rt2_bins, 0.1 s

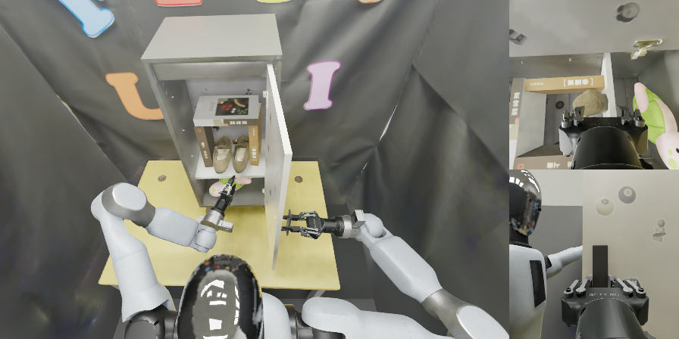R 290 -144 525, 0 99 17, 100 0 0, 30. L 584 54 358, 94 -35 -4, -3 4 -100, 65. Camera -71 -62 1250, 63 2 -78, 0 -100 -2

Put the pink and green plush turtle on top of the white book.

0 128 128 128 128 128 128 255 128 124 117 128 128 130 91
